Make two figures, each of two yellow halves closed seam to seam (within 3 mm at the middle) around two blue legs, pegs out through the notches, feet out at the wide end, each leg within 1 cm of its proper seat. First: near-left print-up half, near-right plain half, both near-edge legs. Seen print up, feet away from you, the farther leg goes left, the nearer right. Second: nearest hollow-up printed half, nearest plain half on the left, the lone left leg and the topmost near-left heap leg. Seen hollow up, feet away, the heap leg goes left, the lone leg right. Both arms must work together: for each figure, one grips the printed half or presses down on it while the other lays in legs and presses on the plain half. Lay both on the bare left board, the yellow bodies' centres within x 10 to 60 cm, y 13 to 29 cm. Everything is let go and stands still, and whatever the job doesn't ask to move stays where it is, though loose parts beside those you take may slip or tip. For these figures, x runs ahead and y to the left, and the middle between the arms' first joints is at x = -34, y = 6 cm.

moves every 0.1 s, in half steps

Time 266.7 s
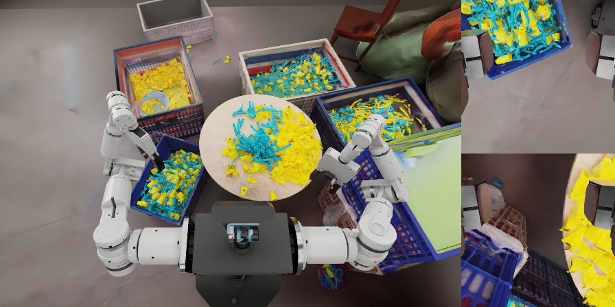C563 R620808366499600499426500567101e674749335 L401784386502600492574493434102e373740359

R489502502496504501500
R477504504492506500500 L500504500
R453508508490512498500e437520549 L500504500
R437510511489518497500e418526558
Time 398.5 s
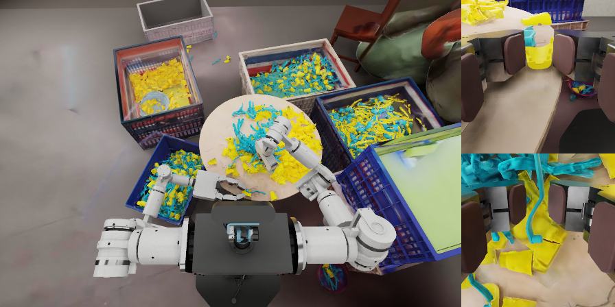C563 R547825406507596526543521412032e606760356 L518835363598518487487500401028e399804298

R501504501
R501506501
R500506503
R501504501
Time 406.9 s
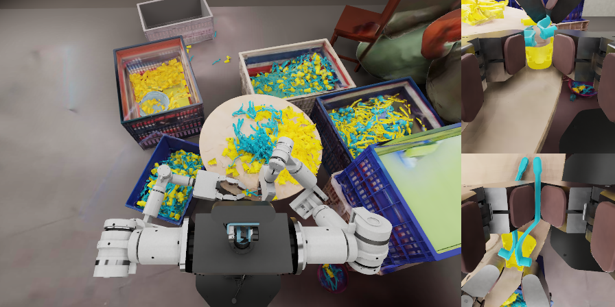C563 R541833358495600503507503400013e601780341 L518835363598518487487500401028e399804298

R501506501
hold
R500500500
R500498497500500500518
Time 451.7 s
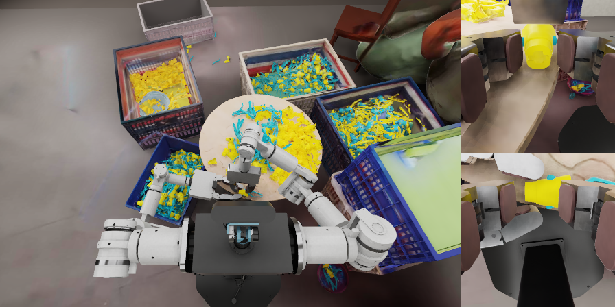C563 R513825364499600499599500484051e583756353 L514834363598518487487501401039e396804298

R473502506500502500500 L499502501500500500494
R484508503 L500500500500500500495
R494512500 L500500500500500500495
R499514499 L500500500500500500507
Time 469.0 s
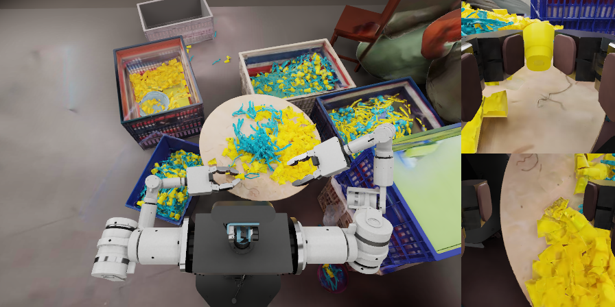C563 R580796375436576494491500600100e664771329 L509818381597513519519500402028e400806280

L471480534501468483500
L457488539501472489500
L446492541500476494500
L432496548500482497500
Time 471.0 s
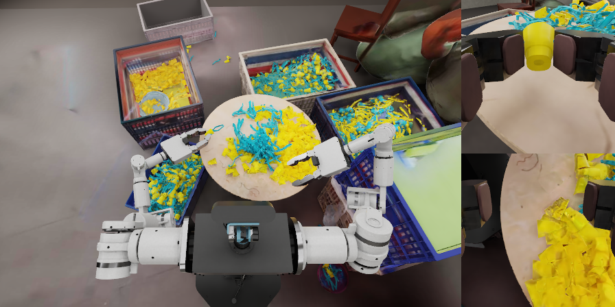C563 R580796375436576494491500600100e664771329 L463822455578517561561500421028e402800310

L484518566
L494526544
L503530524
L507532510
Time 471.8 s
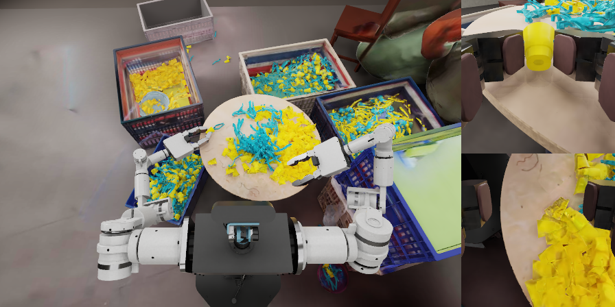C563 R580796375436576494491500600100e664771329 L463832463578517560561501421028e399795320

L500514500
L500512500
L500508500
L499506501
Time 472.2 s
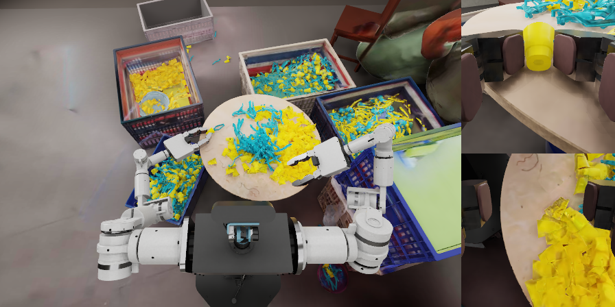C563 R580796375436576494491500600100e664771329 L463834463578517560561500421028e399794321

L500504500
L500502500500498500531
L501500501500498500531
L500500500500500500509
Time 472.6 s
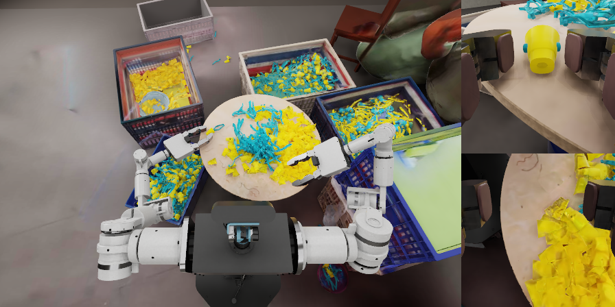C563 R580796375436576494491500600100e664771329 L463833463577517561562501422055e399795320

hold
L493494495500500500506
L489488491
L482486486
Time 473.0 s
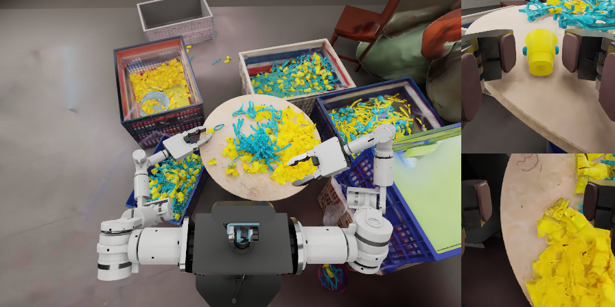C563 R580796375436576494491500600100e664771329 L462832462577516561562501422056e399795319

L478484482
L475482482
L474482480
L480478483500500500524
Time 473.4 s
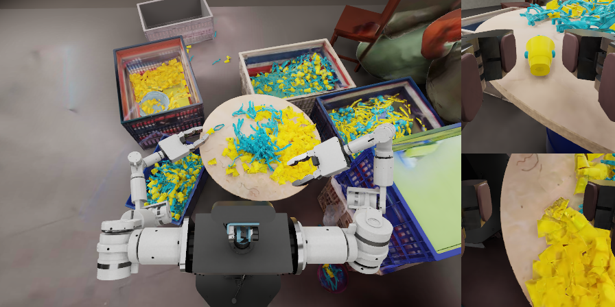C563 R580796375436576494491500600100e664771329 L457828459577516561562500422063e397797315

L485474489500500500523
L488472492500500500531
L488474492500500500522
L492486494500500500508
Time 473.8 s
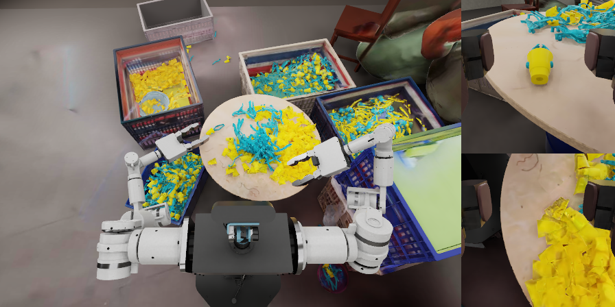C563 R580796375436576494491500600100e664771329 L455822457577516561562500422102e396798313

L497496497
hold
hold
hold
L505502488500504503500
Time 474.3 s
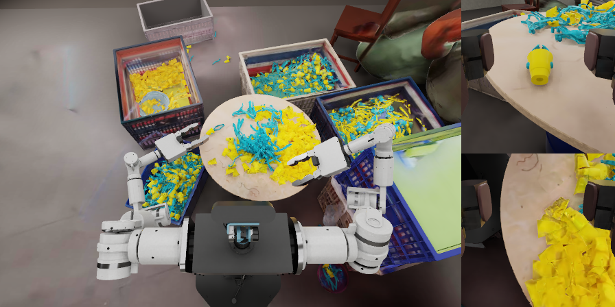C563 R580796375436576494491500600100e664771329 L454822456578517561562500421101e396798313

L513502475500506503500
L519500458498510504500
L525502445497514506500
L530502432498518507500
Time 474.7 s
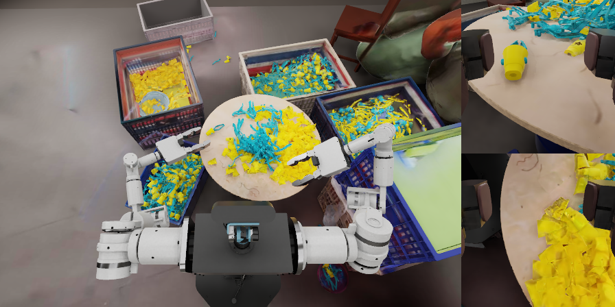C563 R580796375436576494491500600100e664771329 L459822446582520554555501416101e394799311

L535502422498520507500
L535502420497520508500
L535504417497520508500
L537502416497522508500
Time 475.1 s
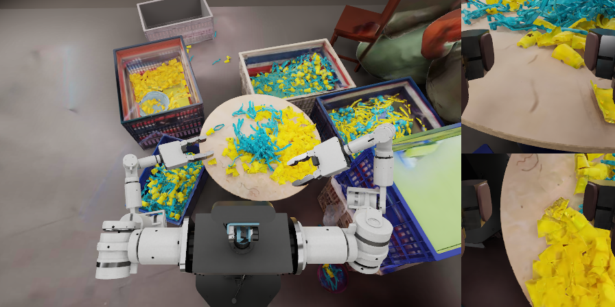C563 R580796375436576494491500600100e664771329 L465822432587525542543502410101e392799307

L538502417497522508500
L537502418497520508500
L537502418497520508500
L537502418497522508500
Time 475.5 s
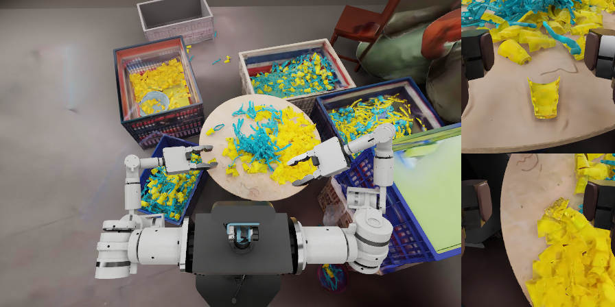C563 R580796375436576494491500600100e664771329 L474823412591532526527502404101e389800305

L537502418497522508500
L532502428498518507500
L529502436498516507500e511504498
L522502453498512504500e513502502
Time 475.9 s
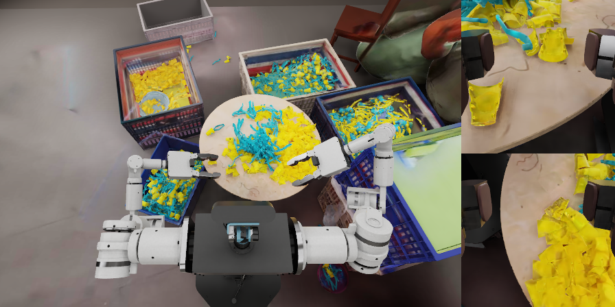C563 R580796375436576494491500600100e664771329 L480824397592538513514501401101e389800305

L517498468500508503500
L508498485
L502500496
L500500500
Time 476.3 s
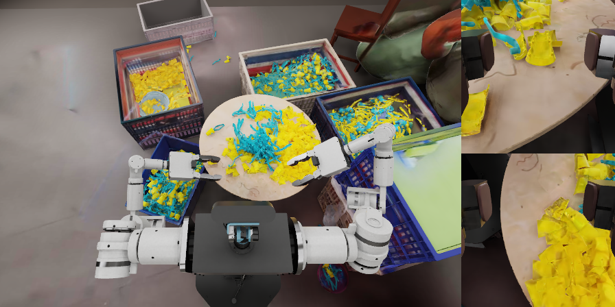C563 R580796375436576494491500600100e664771329 L482823394592539511511501401101e390800305

hold
L508510500500502500482
L518518502499504501482
L523520501499504501486
L524518503500504503481
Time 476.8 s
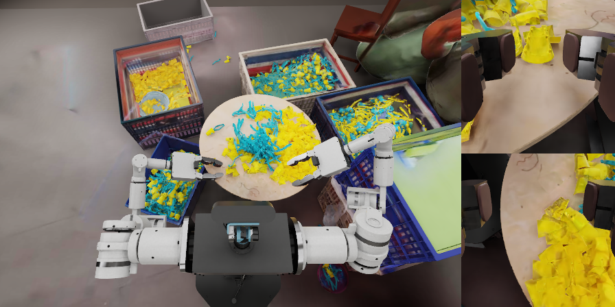C563 R580796375436576494491500600100e664771329 L485828394591540508509500400062e391800306

L521518502500504503496
L518514502500502500494
L518514502
L518514502
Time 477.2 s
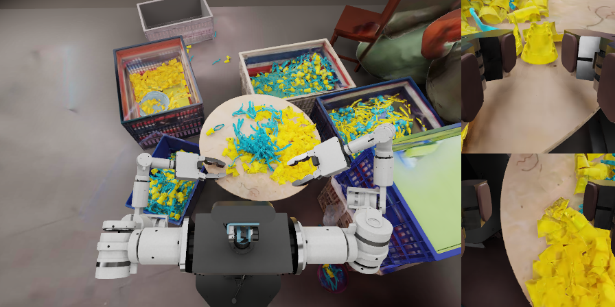C563 R580796375436576494491500600100e664771329 L489830395591540507508500400057e393800308

L510508499
hold
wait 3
L501502501
L504502502
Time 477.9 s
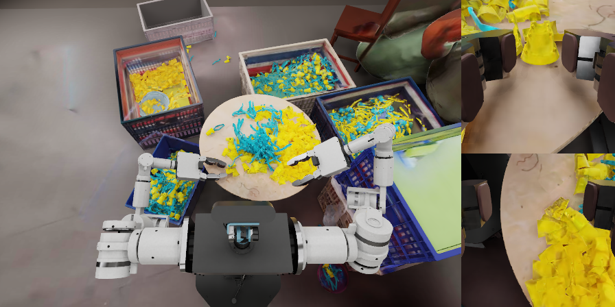C563 R580796375436576494491500600100e664771329 L490831395591540507508500400057e394800308

L504504502
L504502502
L503502500
L503502500
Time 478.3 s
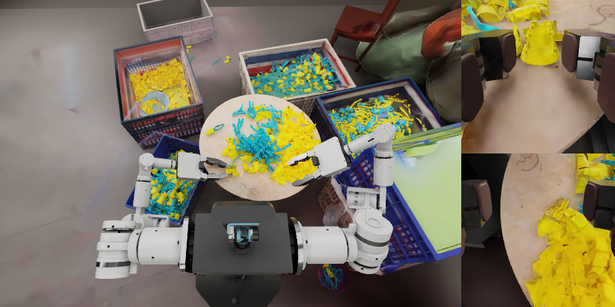C563 R580796375436576494491500600100e664771329 L491832395591540507508500400057e394800308

L504504502
L503502500
L503502500
L503504500
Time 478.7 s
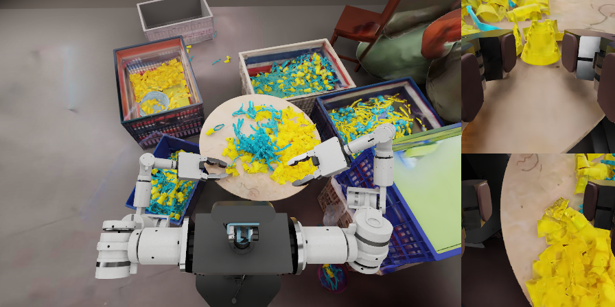C563 R580796375436576494491500600100e664771329 L491832395591540507508500400057e394800308

L503502500
L504502499
L506504500
L504502502
